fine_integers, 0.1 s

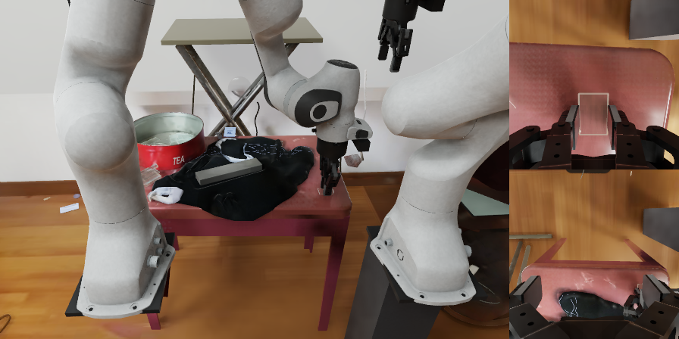R 336 -314 309, 3 0 -100, -100 1 -3, 85. L 209 -160 20, 0 0 -100, -100 -1 0, 24. Camera -551 63 584, 83 -3 -55, -4 -100 0
33592,-31350,30871,-21937,22179,-237,8495,20886,-15970,2026,22313,-22102,-7,2419

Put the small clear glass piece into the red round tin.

33592,-31351,30871,-21938,22179,-237,8493,20913,-15948,4466,22329,-22095,-23,28
